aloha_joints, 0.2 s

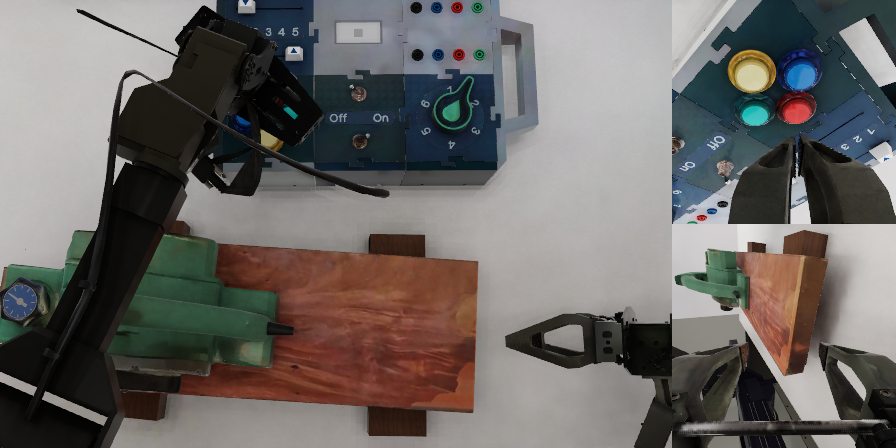R joints -21 26 35 62 76 112, 317 -210 102, 2 91 -42, 7 -42 -90, 69. L joints -22 51 -45 0 68 -159, 581 48 132, 25 -11 -96, 70 71 10, 0. Camera 295 -14 907, 17 -1 -98, -1 -100 0
[-0.378, 0.886, -0.791, 0.003, 1.181, -2.780, 0.00, -0.372, 0.459, 0.605, 1.087, 1.330, 1.946, 0.98]

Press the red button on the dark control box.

[-0.376, 0.866, -0.789, 0.007, 1.181, -2.786, 0.00, -0.392, 0.501, 0.614, 1.114, 1.318, 1.931, 0.99]
